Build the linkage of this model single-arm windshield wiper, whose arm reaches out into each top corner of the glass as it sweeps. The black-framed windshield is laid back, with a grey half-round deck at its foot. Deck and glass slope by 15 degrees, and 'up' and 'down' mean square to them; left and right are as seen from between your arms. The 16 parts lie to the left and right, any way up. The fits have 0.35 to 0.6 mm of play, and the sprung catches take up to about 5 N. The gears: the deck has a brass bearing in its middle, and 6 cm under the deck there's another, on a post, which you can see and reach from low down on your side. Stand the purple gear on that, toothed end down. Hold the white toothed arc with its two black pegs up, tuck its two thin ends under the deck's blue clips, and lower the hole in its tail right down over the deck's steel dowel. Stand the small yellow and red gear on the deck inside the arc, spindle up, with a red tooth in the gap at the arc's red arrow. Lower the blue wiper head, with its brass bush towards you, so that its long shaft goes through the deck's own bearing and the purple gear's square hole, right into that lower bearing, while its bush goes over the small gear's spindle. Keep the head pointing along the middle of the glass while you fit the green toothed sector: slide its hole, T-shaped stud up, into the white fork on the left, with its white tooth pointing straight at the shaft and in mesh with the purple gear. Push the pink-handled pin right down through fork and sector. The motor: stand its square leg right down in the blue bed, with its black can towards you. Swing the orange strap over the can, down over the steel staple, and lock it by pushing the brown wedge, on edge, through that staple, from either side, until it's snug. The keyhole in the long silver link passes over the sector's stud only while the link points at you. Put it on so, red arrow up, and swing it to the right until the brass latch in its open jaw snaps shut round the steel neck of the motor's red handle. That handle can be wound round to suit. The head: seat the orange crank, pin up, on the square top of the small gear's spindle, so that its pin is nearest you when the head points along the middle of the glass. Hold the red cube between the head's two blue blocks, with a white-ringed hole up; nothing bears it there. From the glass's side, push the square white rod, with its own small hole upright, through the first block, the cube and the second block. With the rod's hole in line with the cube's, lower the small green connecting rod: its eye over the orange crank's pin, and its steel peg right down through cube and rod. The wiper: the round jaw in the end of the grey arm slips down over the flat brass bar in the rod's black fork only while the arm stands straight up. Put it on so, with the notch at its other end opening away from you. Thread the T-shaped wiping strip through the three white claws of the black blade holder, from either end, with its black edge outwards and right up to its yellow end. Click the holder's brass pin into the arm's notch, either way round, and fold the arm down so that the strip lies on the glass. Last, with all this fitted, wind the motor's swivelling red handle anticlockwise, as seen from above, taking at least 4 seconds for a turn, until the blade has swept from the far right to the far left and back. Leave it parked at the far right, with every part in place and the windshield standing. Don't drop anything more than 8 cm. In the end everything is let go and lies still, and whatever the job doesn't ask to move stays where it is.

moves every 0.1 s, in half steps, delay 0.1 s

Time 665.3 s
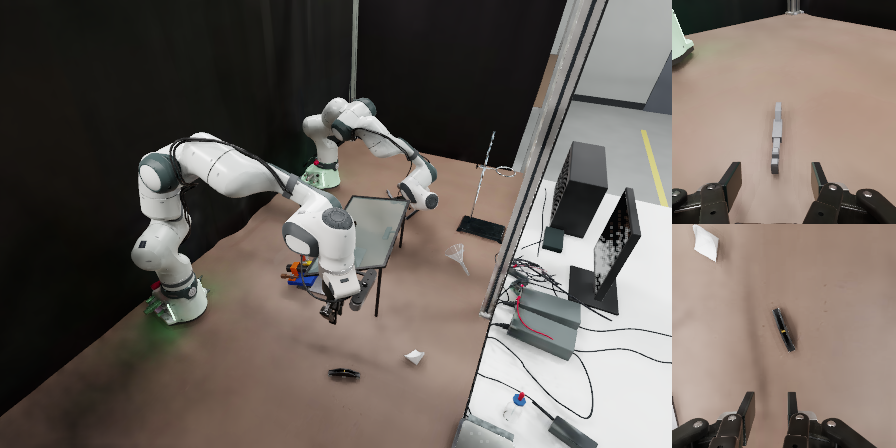C536 R501712426498600505455504411030e398618478 L582770670475550583596500529062e520656653

hold
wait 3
L491508513
L486516525
L481520530
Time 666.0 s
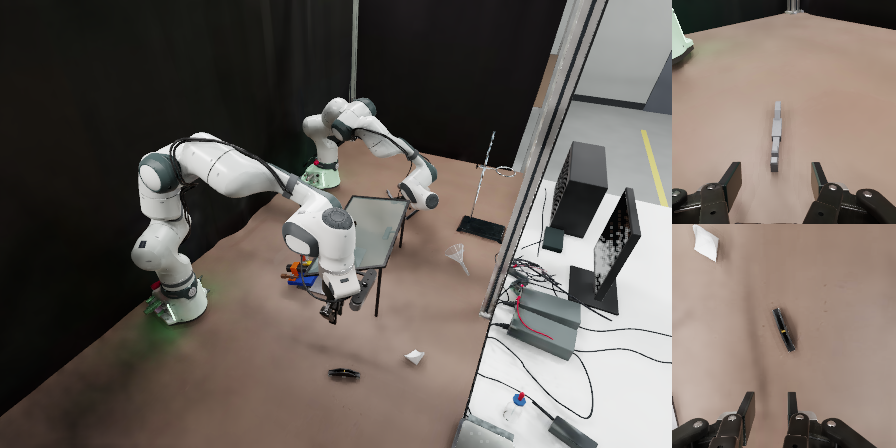C536 R501712426498600505455504411030e398618478 L582770670475550583596500529062e520656653

L481522532
L483522531e481500492
L486516523e479502490
L490512521
